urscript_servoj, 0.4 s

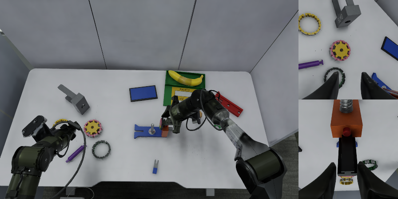R joints 26 110 -83 31 59 100, 340 -40 155, -1 50 -87, -100 -1 0, 25. L joints -2 52 -49 -1 55 -45, 242 288 263, 58 -3 -82, 55 -73 41, 27. Camera 17 27 952, 46 0 -89, 3 -100 2
servoj([0.4461, 1.9260, -1.4563, 0.5358, 1.0365, 1.7486]) # right
rq_move(190) # right
servoj([-0.0395, 0.9052, -0.8511, -0.0093, 0.9526, -0.7920]) # left
rq_move(185) # left

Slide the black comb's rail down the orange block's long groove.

servoj([0.4458, 1.9301, -1.4100, 0.5567, 0.9863, 1.7141]) # right
rq_move(255) # right
rq_move(183) # left
